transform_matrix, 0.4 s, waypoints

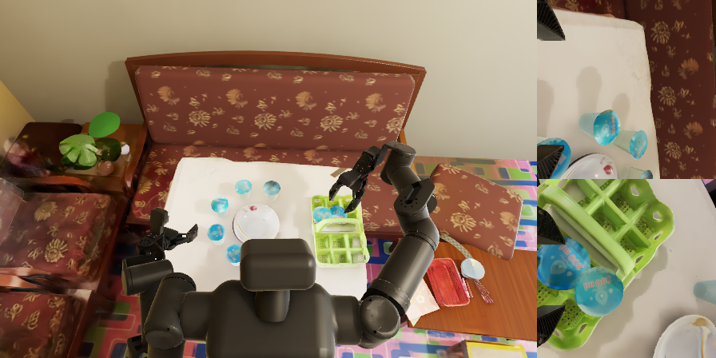R 486 -243 119, -30 31 -90, 71 70 0, 69. L 375 328 150, 78 -23 -58, -26 -96 3, 108. Camera -140 2 1232, 55 2 -84, 4 -100 0
right matrix: -0.635 0.711 -0.302 0.486 0.642 0.703 0.307 -0.243 0.430 0.001 -0.903 0.119; gripper: 0.069
left matrix: 0.566 -0.263 0.781 0.375 -0.133 -0.964 -0.228 0.328 0.813 0.025 -0.581 0.150; gripper: 0.108

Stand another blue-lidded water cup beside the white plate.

right matrix: -0.692 0.646 -0.322 0.479 0.587 0.763 0.270 -0.265 0.421 -0.003 -0.907 0.118; gripper: 0.070
